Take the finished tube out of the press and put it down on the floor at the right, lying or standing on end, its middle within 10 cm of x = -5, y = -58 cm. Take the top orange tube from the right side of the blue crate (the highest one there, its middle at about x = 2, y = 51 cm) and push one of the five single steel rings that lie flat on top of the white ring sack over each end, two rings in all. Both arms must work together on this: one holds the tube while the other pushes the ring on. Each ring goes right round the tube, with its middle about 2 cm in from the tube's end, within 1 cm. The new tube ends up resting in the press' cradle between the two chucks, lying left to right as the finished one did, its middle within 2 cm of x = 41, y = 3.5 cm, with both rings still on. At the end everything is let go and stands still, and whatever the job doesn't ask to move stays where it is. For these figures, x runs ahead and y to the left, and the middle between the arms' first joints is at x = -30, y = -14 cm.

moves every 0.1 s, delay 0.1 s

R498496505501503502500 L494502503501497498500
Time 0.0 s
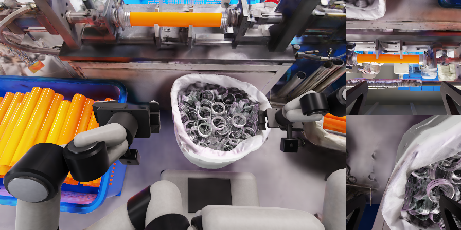C566 R582659305503600503400503505089e638597242 L470598301503561579400501503089e429619215

R498494508502506504500 L487503506502494496500
R494485520504512509500 L471506513504488490500
R492479529506517512500 L461509518505483486500
R490474535507520515500e499481499 L452511521506480483500
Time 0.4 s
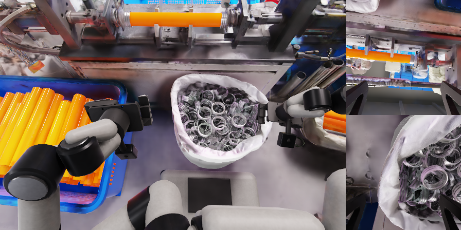C566 R579655311494599508402493516089e638595242 L462600305499559581401511491089e431623213

R492472538508522515500e499481499 L452510522507479482500
R493470539508522515500 L450510522507478482500
R491471538508522515500 L451509522507479483500
R491472539508522516500 L451510522507479483500
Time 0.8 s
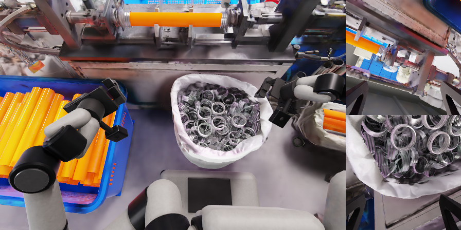C566 R575643326479595524415470543089e638591242 L442606316488555583415537463089e434631210

R489470539509521516500 L450509522507479483500
R488470539509521516500 L449509522507478483500
R487470539509521516500 L449508522507478483500
R481472538510520516500e492517517 L450508522507479483500
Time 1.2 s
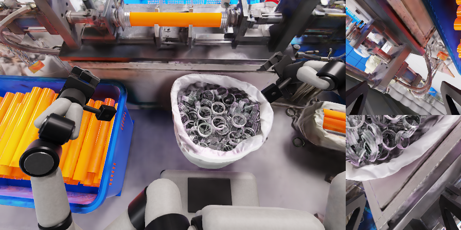C566 R572631345470583547446445563089e636596247 L419613327474554580447561442089e435634213

R477474538512519515500e488520522 L450507523508479483500
R464482534516517512500 L451507524508479484500
R454487533520517510500 L451506524507479484500
R438493526521513509500 L453505521506479484500
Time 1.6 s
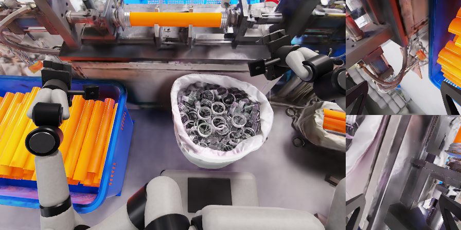C566 R564623359475568569471426561089e631605256 L401619336464556575480574436089e432632218

R437491528522513508500 L456505519506479484500
R440488532523515507500 L467509506502480485490
R441491531523516507500 L477514494498480484490
R440492527522513506500 L486520483495479483495
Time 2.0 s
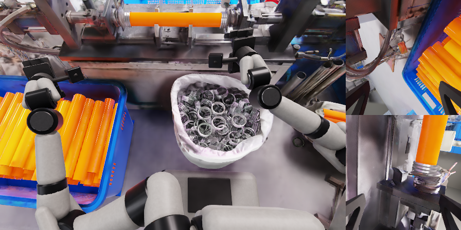C566 R541621372488540591490409539089e610621272 L385625341456563564519576438082e429628227

R443492524521512506500 L490525479493480483500
R459494517515509504500 L493526477493480482500
R470498508508505503500 L493526477493480483500
R488501503504503501500 L491524476493480483500
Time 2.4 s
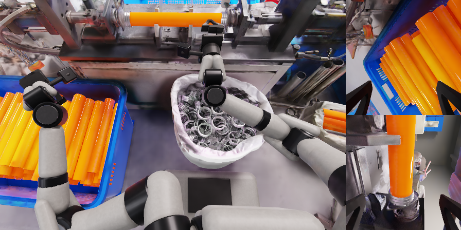C566 R523618382502516599501401516089e584627282 L381637332459580543555560442079e428626229

R497504501 L491525476492480483500
R501502500 L492524477493480483500
R502504501 L493524478493480483500e491475509
R502504501 L492524478493480482500e491471510
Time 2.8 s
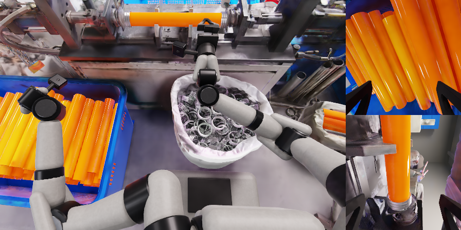C566 R521618382503514599502401514089e580628283 L377650320473594520586532460079e426620233

R501504500 L492524477492480483500
R501502500 L493525478493480483500
L494521481494482484500
L495507490497487489500e497473515
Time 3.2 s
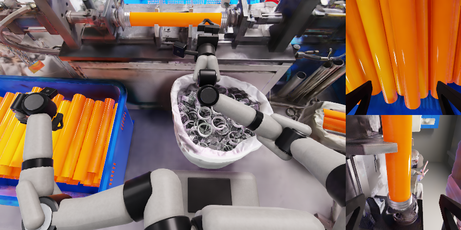C566 R521618382504514599502401514089e580628283 L373662310491600502598510482079e424612238

L497500497500492493500e497474511
L496494501501497499500
L497493503
L500497503
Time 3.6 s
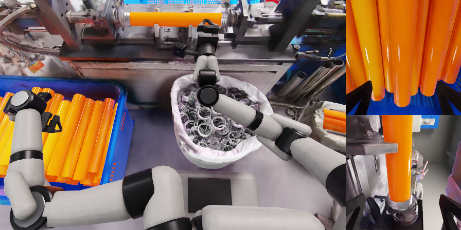C566 R521618382503514599502401514089e580628282 L372664307499600499600501492079e423605242

L501500502
L501499503
L501500502
L501499502
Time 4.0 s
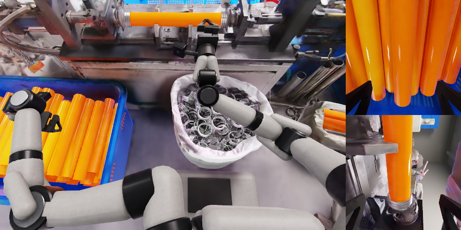C566 R521618382503514599502401514089e580628282 L372664307499600499600501492079e423605242

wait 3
R500502505500500500488 L500507502500500500492
R500503511500500500488 L500514503500500500492
R499507524499500500494 L501530507500501499495
R499507534 L500542511
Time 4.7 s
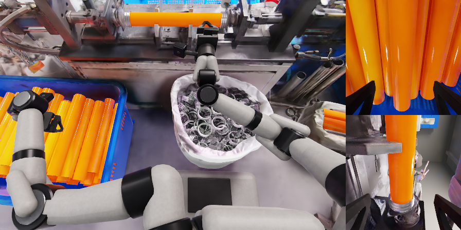C566 R522620387504513599500401513077e577628283 L372670308499600498600501491071e424608244

R498508537 L502545514
R496509535 L502542514502502500500
R496504530 L501535509
R496501524 L502531504
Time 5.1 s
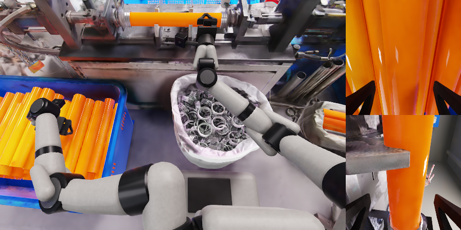C566 R523626401505514599500401514077e569627285 L372688312500600500599500490071e428616250

R495497516 L501521501
R495495510 L501513501
R496496505500499502460 L499504501500500500460
R499497502500500502460 L498500500500500500460
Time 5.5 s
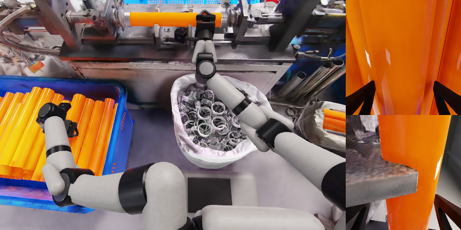C566 R522626406505514599500401514070e565624287 L373694312500600500600500490064e431619253

R499498501500500501460 L499499500499500501460
R499501501499500501460 L500501499499500500460
R499500501499500501460 L500500500499501500460
R499500500499500501460 L500500499499500500460
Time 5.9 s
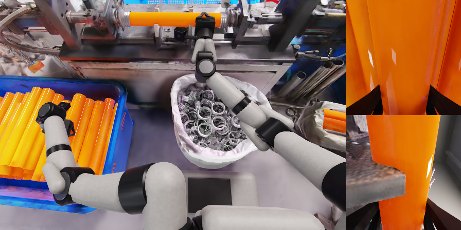C566 R522624406505513599500401513045e564623287 L372694312500600500600500490045e431619254

R500500500499500501460
hold
hold
hold
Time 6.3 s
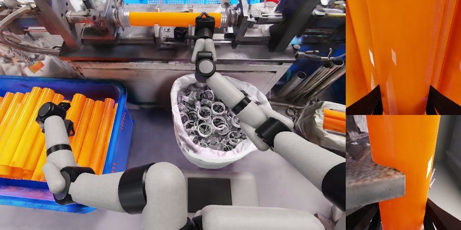C566 R522624406505513599500401513045e564623287 L372694312499600500599501490045e431619254

hold
R500497500 L500493500
R500493500 L500486500
R500484497 L499466500
R500476493 L497451500
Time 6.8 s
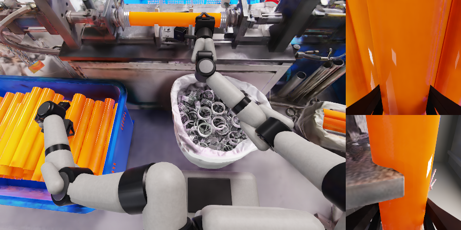C566 R522624406505515599501401515045e565623287 L373691312501600498600499490045e430617253

R500471484 L495443501502503503490
R499475475 L495443503502506505490
R502486463501499499490 L502457505503513509490
R507493454500498499490 L506469507504518511490
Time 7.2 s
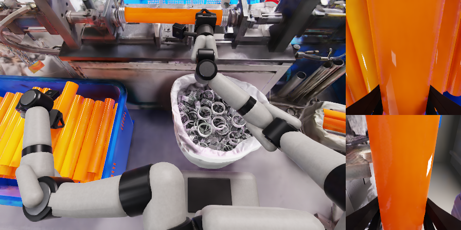C566 R520616398504516599503401516045e572623286 L373669315497600504599503484045e425608245

R519500451496496498490 L509481506502523515490
R530506453492496498490 L512491505501524514490
R550513464486498497490 L514492507502525513490
R559514473482499497490 L513487510505524513490
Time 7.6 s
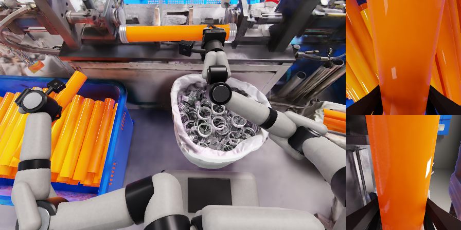C566 R526617378497526596501404526045e591624281 L377657320481597515586524455045e423612234

R565515478480499496490 L515482512506524513490
R567515480479499496490 L517480513507525512490
R566517479478499496490 L528482511508526509490
R565519477478499496490 L538487507508526506490
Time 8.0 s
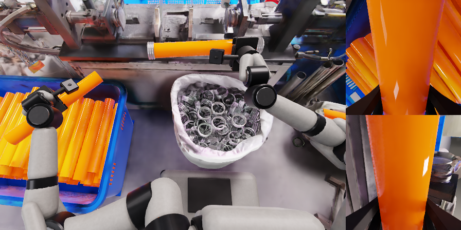C566 R550624368495555584498416555045e613617271 L384649325475591532560541431045e426621225

R565521477477498496490 L549489504508527504490
R564521476477498496490 L554490503509527502490
R564521476477499496490 L556490503509527501490
R563522475477498496490 L556490503508527501490
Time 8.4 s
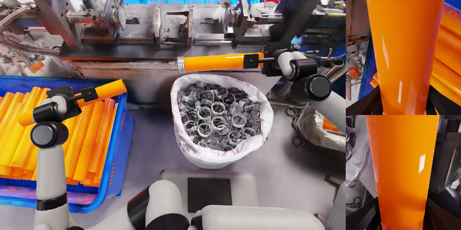C566 R576631358494579561494439579045e629609258 L404645326487586549528551418045e430629216

R563521474478500496490 L556488503509527501490
R565522473479504496490 L557487503509528501490
R558520464484512499490 L557487503509528501490
R552517457489518500490 L557487503509528501490
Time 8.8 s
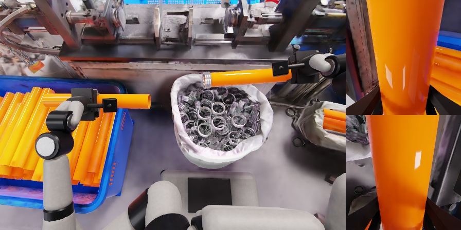C566 R598639346495594534496466594045e636596246 L427641327508581559494559420045e433633212

R548515451493523500490 L551489502505527503490
R547515447493526500490 L544492501502526505490e494496512
R551511447494527498490 L533495500498525510490e489488518
R549509448495527499490 L523497498495524513490
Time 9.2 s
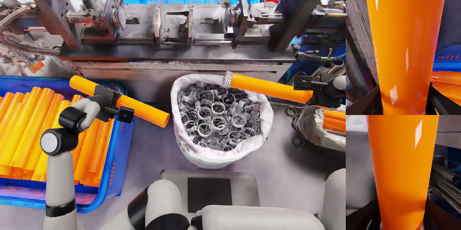C566 R616647325500598522529479593045e636571234 L446640326526579555462561430045e432631215

R546504451496527499490 L517499498493524514490
R547504451496527499490 L517501497492524515490
R546506451496527499490 L517500497493524515490
R549507451496528499490e489486478 L518500497493524515490
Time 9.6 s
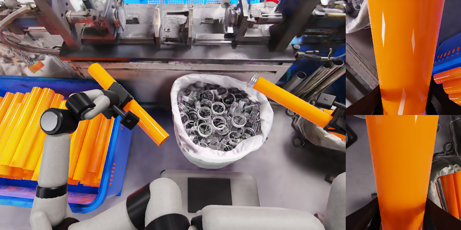C566 R630653303503599511562489578045e629556225 L453641324524589537429543444045e427622224

R546508452497526500490e491491481 L517501497492523515490
R544510453497525500490 L517501497492524515490
R533522463498520499490 L516500497492524515490
R523536471498514499490 L516500497492524516490
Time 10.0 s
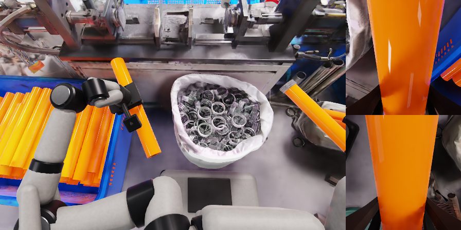C566 R647659282504600503586495550045e626554219 L459643321514597520407520468045e423608235

R508553480499507500490 L517500497492524516490
R497565485500503500490 L518501497492524515490
R493569488500502500490 L516501498493523514490
R494568488 L514502498493522514490e517464532
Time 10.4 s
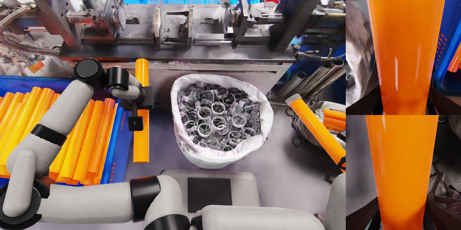C566 R650679274505600502591495540045e631563224 L465644319497600507400497499045e425590247

R495568487500502500490 L511502498494515510490
R494569485 L510503497495510506490
R494569485499502501490 L506503497497505501490
R493569486 L505501499
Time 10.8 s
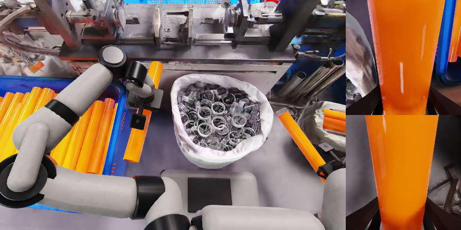C566 R648707269504600502593495537045e637582231 L468645319483599503403483519045e430581255

R494568488500501499490 L504500499
R494568490501501499490 L504500499
R493568488501501500490 L504500499
R494568488501502500490 L504499499e502494501
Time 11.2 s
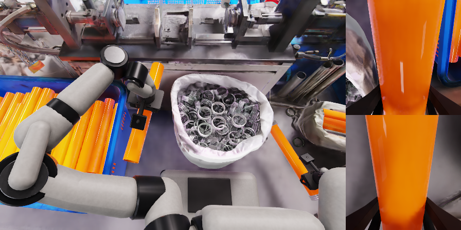C566 R646734264504600501594496534045e637606234 L468645319483599503403483520045e431580256

R492568486 L503500499e502493501
R490568487500501501490
R488559489 L502499500
R488550491500501501490
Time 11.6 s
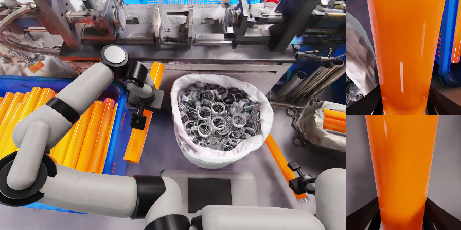C566 R646760260506600501595494532045e630630234 L468645319485599503403485520045e431579256

R491537495
R493526501
R495515503
R498509502
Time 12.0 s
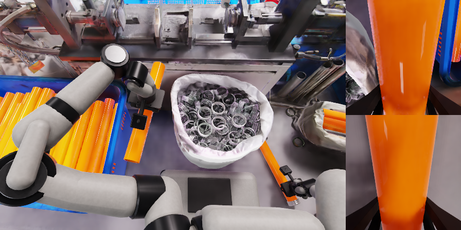C566 R644774257505600501595495530045e620644234 L469645319485599503403485520045e431579256

R500504501500499500532
R500501501500499500532
R501500501500499500528
R501500501500499500509
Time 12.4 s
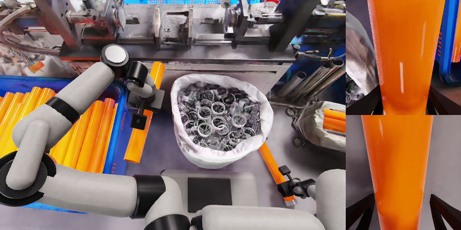C566 R643776257505600501595495530071e618646235 L469645319485599503403485520045e431579256

hold
hold
hold
hold
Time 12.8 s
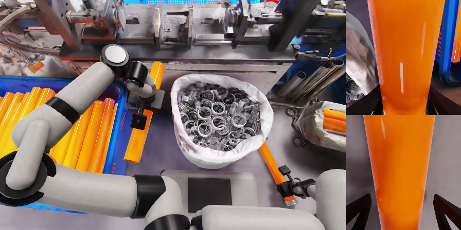C566 R643776257505600501595495531075e618646235 L469645319485599503403485520045e431579256

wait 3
R500493500
R500486500
R502468501500498499500
R505454500499497498500
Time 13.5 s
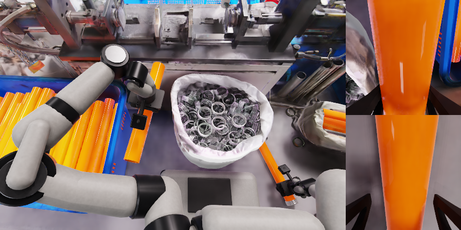C566 R640771259502600502595497531075e623639234 L469645319485599503403485520045e431579256

R505442508498491498500
R503437515498486498500
R496436523499481499500
R492436526499478499500
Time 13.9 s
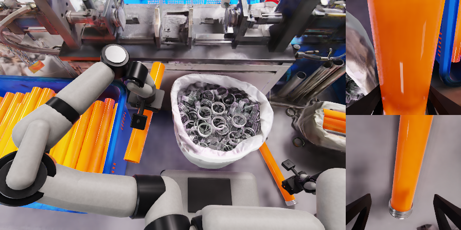C566 R638751263501600501589499546075e633621234 L469645319485599503403485520045e431579256

R489436525498477499500
R487436525497477500500
R488436525497477500500
R488436524498477500500
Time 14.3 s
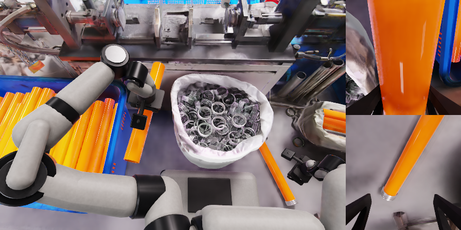C566 R632726275500600499568501573075e637601236 L469645319485599503403485520045e431579256

R487436523498478500500
R486437522497478500500
R486437523497477500500
R485438524498477501500
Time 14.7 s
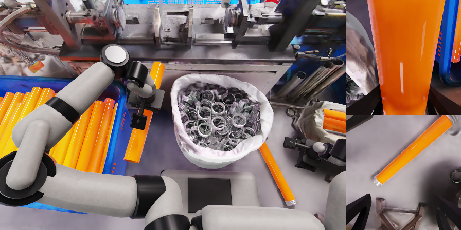C566 R626700285499600495540505592075e637583233 L469645319485599503403485520045e431579256

R484438526499477501500
R483438526499477501500
R473450524499477501508
R464462524500477501508
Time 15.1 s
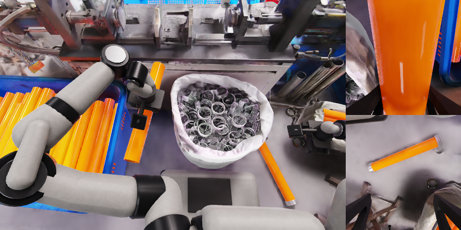C566 R620676296500600492507508599077e635573230 L469645319485599503403485520045e431579256

R447480523501475502505
R434492522502474502500
R427498521502473503500
R427499521502473503500
